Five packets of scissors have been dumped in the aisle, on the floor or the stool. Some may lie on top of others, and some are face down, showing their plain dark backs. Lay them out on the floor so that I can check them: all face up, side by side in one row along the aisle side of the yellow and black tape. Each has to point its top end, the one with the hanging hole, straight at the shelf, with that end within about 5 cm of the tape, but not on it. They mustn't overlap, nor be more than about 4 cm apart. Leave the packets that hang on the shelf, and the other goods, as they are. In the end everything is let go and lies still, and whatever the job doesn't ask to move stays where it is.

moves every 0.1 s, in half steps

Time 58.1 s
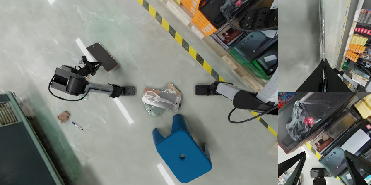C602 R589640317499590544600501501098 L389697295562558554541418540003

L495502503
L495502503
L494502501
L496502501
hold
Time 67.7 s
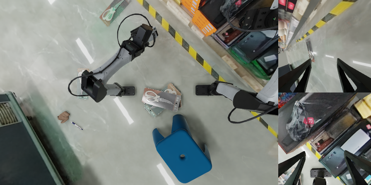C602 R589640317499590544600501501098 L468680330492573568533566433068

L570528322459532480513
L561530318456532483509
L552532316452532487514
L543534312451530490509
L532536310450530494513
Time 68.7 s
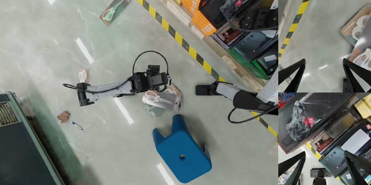C602 R589640317499590544600501501098 L492683265525593527495529405096

L486524323451522518500
L484524332453518522500
L478534351459512527500
L470540365463510530500
L468552404471504526500
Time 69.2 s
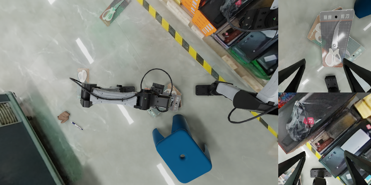C602 R589640317499590544600501501098 L494686237520598505477510403096

L470564435476498523500
L472566463481496518500
L470574475485496515500
L474558481488496513500
L480540482487496509500
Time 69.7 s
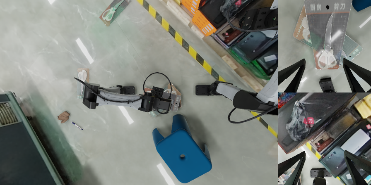C602 R589640317499590544600501501098 L493694233515599501477505403096

L482526483489498508500
L478524482490498510500
L474526483490498512500
L472526483490498512500
L475522487492500510500
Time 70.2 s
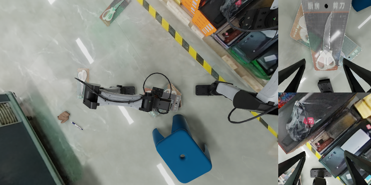C602 R589640317499590544600501501098 L491696232513599499478502402096

L484514491493500507500
L493506493
L497502496
hold
hold
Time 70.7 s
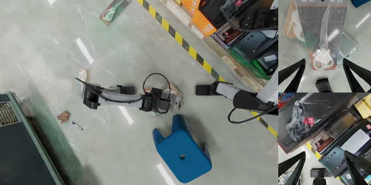C602 R589640317499590544600501501098 L490697231511599496478499402096

hold
L498516502
L498530502502500498500
L498538502
L505536503503500493500
L513530502502500491500
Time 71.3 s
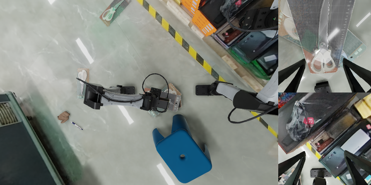C602 R589640317499590544600501501098 L488703231510599496478499402096

L515526501503500493500
L515524503503500493500
L513524503503500495500
L511514504
L511506504
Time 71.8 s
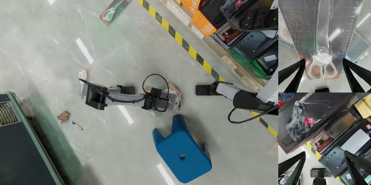C602 R589640317499590544600501501098 L489708230511599496478499403096

L509500504
L507498505
L505500505
L503500505
L503500505
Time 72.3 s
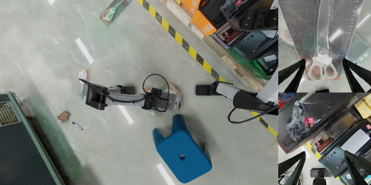C602 R589640317499590544600501501098 L489708230512599496478499403096

L503500504
L501500504
L501500504
L501500504
hold
hold
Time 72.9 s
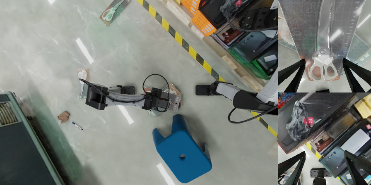C602 R589640317499590544600501501098 L490708231512599497478500403096

hold
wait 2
L500506500
L500512500
L500512500500500500460
L500510500500500500460
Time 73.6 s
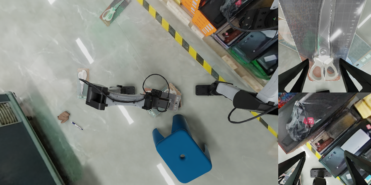C602 R589640317499590544600501501098 L490708231513599497478500403069

L498510500500500500460
L496508499498500502460
L496508499498500502460
L496508499498500502460
L496508501
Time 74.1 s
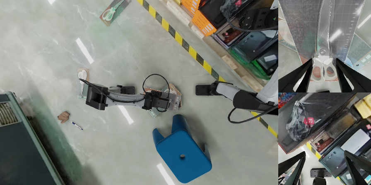C602 R589640317499590544600501501098 L490709231513599497478500403060

L496486499
L496464499
L496428501
L500396500
L495374536500486498490
L488364572499474496490
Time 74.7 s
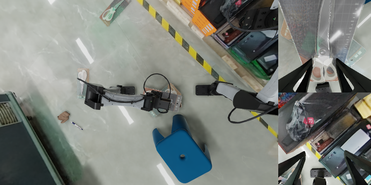C602 R589640317499590544600501501098 L491699233512599498480500402060

L468390621500456502490
L453416650502446508490
L447444658500444510490
L449454658500444510490
L456462656499448506490
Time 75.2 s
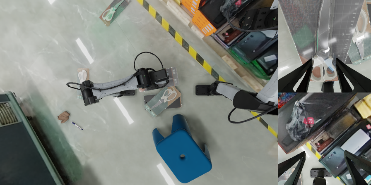C602 R589640317499590544600501501098 L485689264508600502523501403060

L463472657499450506490
L463490657497454507490
L464498654497458507490
L466504654497464505490
L472508653498470502490
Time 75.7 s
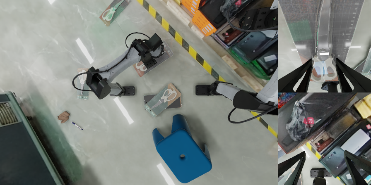C602 R589640317499590544600501501098 L477693296501600500556500417060

L476518642500476500490
L480526633500482500490
L488536609502488498490
L492544591504494497490
L498544558505498497490
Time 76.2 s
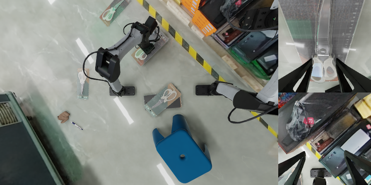C602 R589640317499590544600501501098 L472706316497600496567499426060

L504542540507502496490
L506532529509502494490
L502530518507502496490
L496518511
L498506511
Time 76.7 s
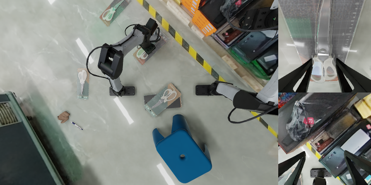C602 R589640317499590544600501501098 L473713319499600499567500426060

L498496511
L498496509
L495496507
L497496507
L497496507
L497496507
L497496507
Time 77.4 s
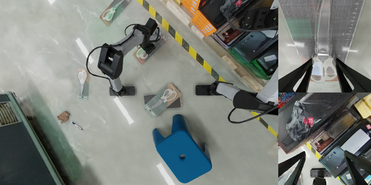C602 R589640317499590544600501501098 L473713320499600499566500425060

L499496506
L501496506
L503496504
L503496504
L503496504
L503496504
L503496504
L503496504
L503496504
L502496502
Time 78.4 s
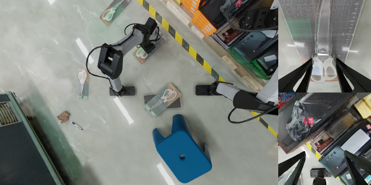C602 R589640317499590544600501501098 L473713320499600500566500425060

hold
hold
hold
L500500498498500500529
L500500498498500500529
L500500498498500500526
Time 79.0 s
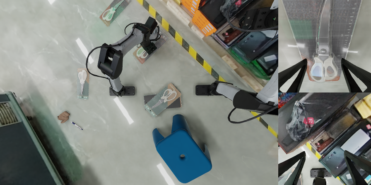C602 R589640317499590544600501501098 L473712321500600501566501425088

L496504493
L496504491
L496504491
L496484493
L494464493
L496432493
L497408495
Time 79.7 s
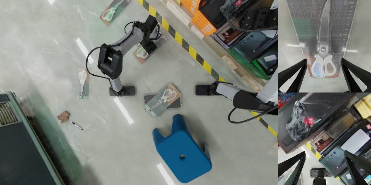C602 R589640317499590544600501501098 L473709322499600499566500425088

L507398456
L516394417498498498500
L526406370496500501500
L539426341
L537454321491504504505
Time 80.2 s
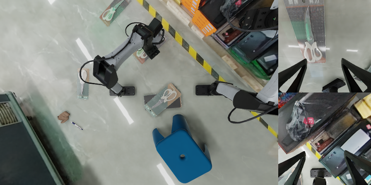C602 R589640317499590544600501501098 L480693306500600500564501423089

L533466324491504504505
L532472330491504504500
L533474332493506504500
L531478332493508504500
L529482331493508506500
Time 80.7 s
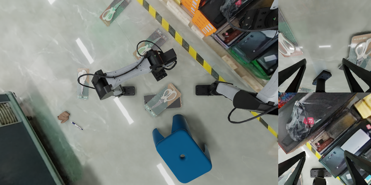C602 R589640317499590544600501501098 L490690277497600498554501416093

L525484336493508506500
L524488338495508505500
L524490350495506505500
L526494360497504505500
L528504380497500505500
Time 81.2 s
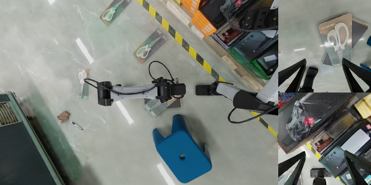C602 R589640317499590544600501501098 L499689244494600498541501409093

L523516391497498507500
L511536426497494507500
L506548452497494505500
L505552474498492500500
L503556485498494498500
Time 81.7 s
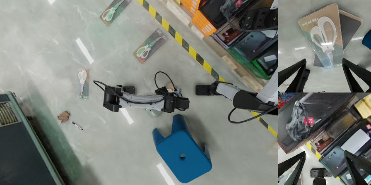C602 R589640317499590544600501501098 L501695233490600499541503409093

L500542488
L502526489
L502514489
L498512490
L494512489
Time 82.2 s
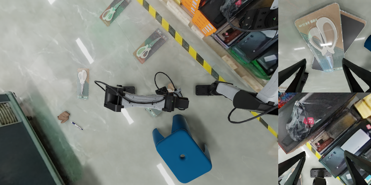C602 R589640317499590544600501501098 L502698232492600498542502409093

L492512489
L494508491
L498504490
L499500494
L499500496
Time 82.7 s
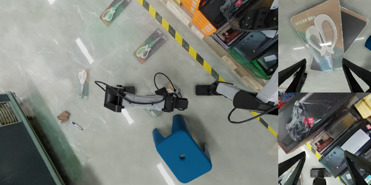C602 R589640317499590544600501501098 L501700231491600497542501409093

hold
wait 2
L502516502
L507534505
L505542505
L505546503
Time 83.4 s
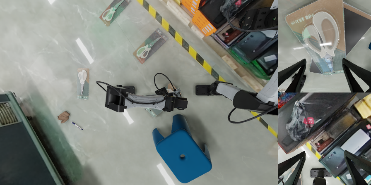C602 R589640317499590544600501501098 L501703231491600497542502409093

L507540503
L509536502
L509526504
L507516503
L505508503
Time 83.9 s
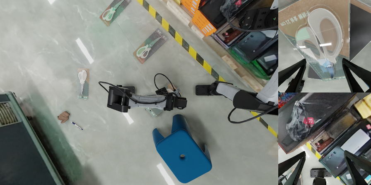C602 R589640317499590544600501501098 L501709231491600497542501409093

L503506504
L501506504
L501504504
L499504504
L498504502
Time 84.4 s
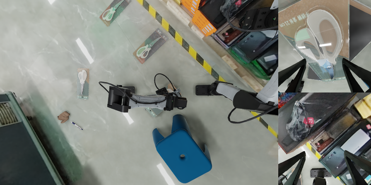C602 R589640317499590544600501501098 L502709231491600497542501409093

hold
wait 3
L500510500
L500518500
L500516500500500500460
L500512502500500500460
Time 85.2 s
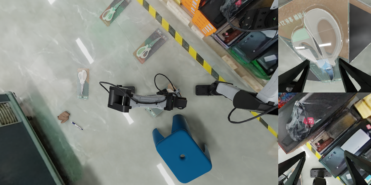C602 R589640317499590544600501501098 L502710231492600496542500409074

L497512505500500502460
L497512505502500502460
L497512505502500502460
L497512505502500502460
L497488505
L497466505
L497432505
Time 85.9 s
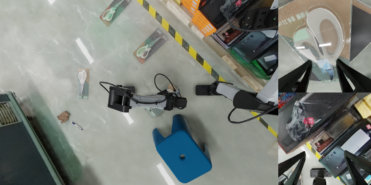C602 R589640317499590544600501501098 L502710231491600496542500409062

L495398505
L482388540502476498490
L460390574501452496490
L436408607504430497490
L424430616504416499490
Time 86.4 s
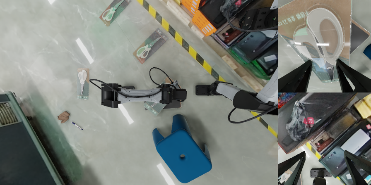C602 R589640317499590544600501501098 L500697240494600495557499418062

L418454609503414504490
L423464602503414504490
L430466598502412502490
L434466595502412500490
L433466593504412499490
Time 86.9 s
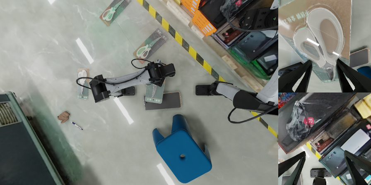C602 R589640317499590544600501501098 L487694264496600493594502465062

L435470591502412498490
L434472587502412498490
L436472587502412498490
L438474586502412498490
L440474588504412497490
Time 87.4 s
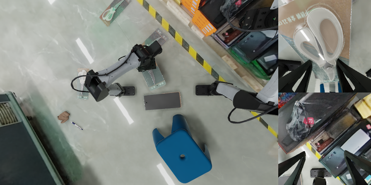C602 R589640317499590544600501501098 L474694284499600492598503521062

L444474593504412497490
L449476600504412497490
L451478610505412497490
L450482616504412497490
L445484621505412497490
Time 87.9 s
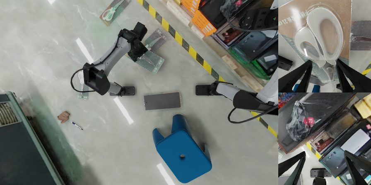C602 R589640317499590544600501501098 L462694304502600492571504570062

L445484630507410496490
L440486637507410496490
L438486643507410496490
L433490651507410496490
L429492649505410497490
